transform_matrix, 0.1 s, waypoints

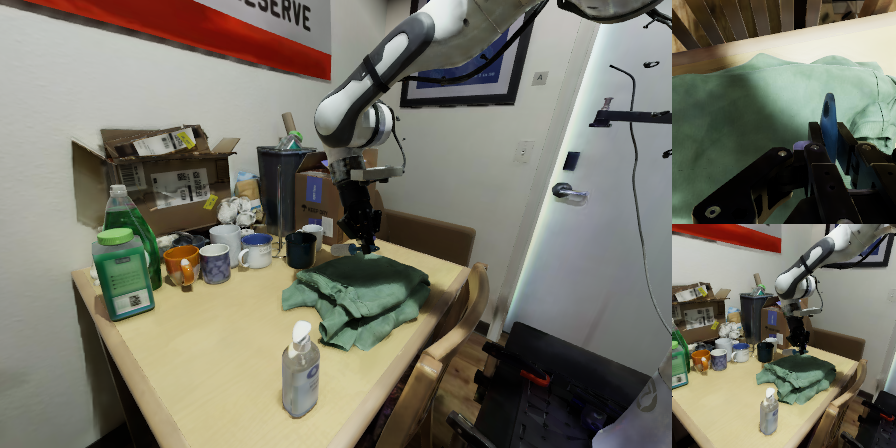R 500 -91 166, -45 5 -89, 16 99 -3, 12. Camera 189 407 424, 61 -72 -33, -75 -66 5
matrix: -0.880 0.156 -0.450 0.500 0.150 0.987 0.048 -0.091 0.451 -0.026 -0.892 0.166; gripper: 0.012

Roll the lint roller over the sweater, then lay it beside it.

matrix: -0.874 0.113 -0.473 0.493 0.098 0.994 0.058 -0.111 0.476 0.005 -0.879 0.158; gripper: 0.000
